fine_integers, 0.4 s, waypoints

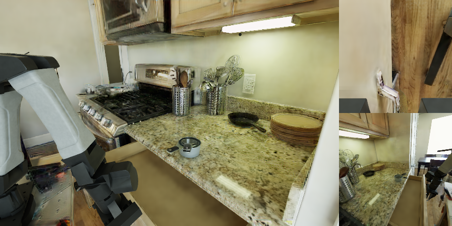R 252 -67 -103, 24 7 -97, -95 -19 -25, 18. Camera 222 -498 361, 45 83 -33, 87 -48 -3
25181,-6650,-10337,-22616,18495,-2141,1821

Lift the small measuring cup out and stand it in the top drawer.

27211,-7427,2905,-23931,17867,-1923,1866
